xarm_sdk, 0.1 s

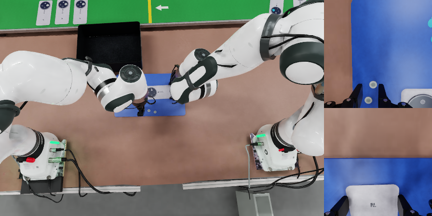R 259 -72 8, 0 28 -96, -100 -1 0, 73. L 168 75 37, -1 -2 -100, 100 1 -1, 26. Camera -158 -8 1029, 31 -1 -95, -4 -100 0
right.set_servo_cartesian([258.7, -71.8, 8.3, -179.8, 16.2, -89.2])
right.set_gripper_position(697)
left.set_servo_cartesian([167.6, 74.5, 37.3, -179.7, 1.0, 90.5])
left.set_gripper_position(249)

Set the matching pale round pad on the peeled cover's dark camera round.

right.set_servo_cartesian([258.7, -72.9, 5.3, -179.8, 16.0, -89.2])
right.set_gripper_position(565)
left.set_servo_cartesian([163.3, 77.3, 31.4, -179.8, -0.3, 91.1])
left.set_gripper_position(243)
